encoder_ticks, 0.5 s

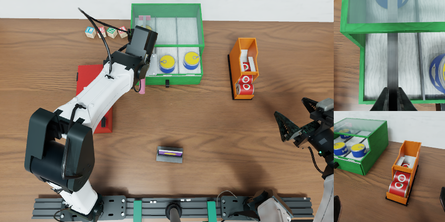R joints -48 60 36 -23 -69 -44, 268 -317 236, 86 42 -28, 44 -90 1, 94. L joints -23 109 82 -29 -12 -18, 465 106 135, 57 -1 -82, 1 -100 1, 10. Camera 72 39 785, 32 -2 -95, 0 -100 3
1498,2729,2455,1788,1263,1542,94,1785,3294,2986,1713,1911,1840,10

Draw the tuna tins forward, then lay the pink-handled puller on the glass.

1498,2729,2455,1788,1263,1542,93,1785,3306,2946,1765,1909,1840,0
